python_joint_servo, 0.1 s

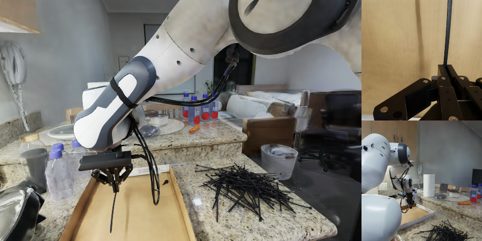R joints 37 36 -5 -93 -5 133 51, 601 374 52, 11 -5 -99, 23 97 -2, 6. Camera 21 402 426, 87 -43 -25, -44 -90 -2
arm.servo_j([0.650, 0.635, -0.080, -1.615, -0.079, 2.320, 0.886])
arm.gripper.move(0.006)

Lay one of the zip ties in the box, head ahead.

arm.servo_j([0.650, 0.665, -0.080, -1.616, -0.077, 2.377, 0.910])
arm.gripper.move(0.000)
